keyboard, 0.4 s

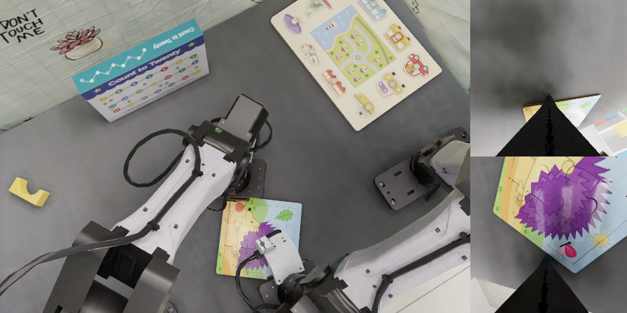R 69 787 -81, -28 96 0, 87 25 42, 0. L 18 787 89, 23 96 -15, 97 -24 -6, 0. Camera 801, 0 98 19, 100 0 0

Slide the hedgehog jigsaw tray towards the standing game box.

R> d13 f1 w15 k4 l2 L> a14 w1 q2
